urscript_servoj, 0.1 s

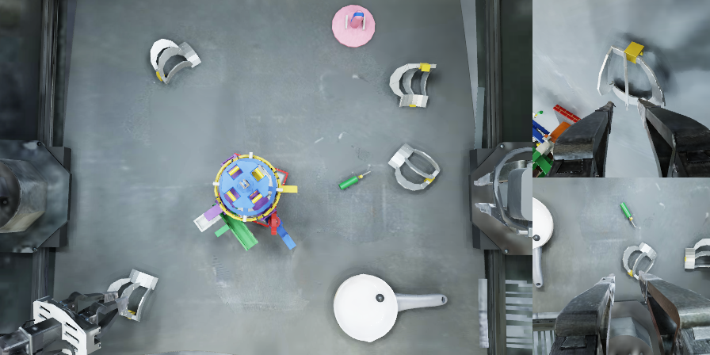R joints -2 -51 42 0 73 -1, 3 -276 240, 2 42 -91, 100 0 2, 22. L joints -69 -3 54 51 46 -11, -183 268 52, 12 -55 -83, 17 83 -53, 21. Camera -4 6 721, 6 0 -100, 0 -100 0
servoj([-0.0272, -0.8956, 0.7354, -0.0040, 1.2656, -0.0114]) # right
rq_move(162) # right
servoj([-1.2045, -0.0502, 0.9446, 0.8860, 0.8014, -0.1911]) # left
rq_move(164) # left

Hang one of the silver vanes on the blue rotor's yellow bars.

rq_move(161) # right
servoj([-1.1856, -0.0144, 0.9539, 0.9017, 0.7798, -0.2162]) # left
rq_move(169) # left
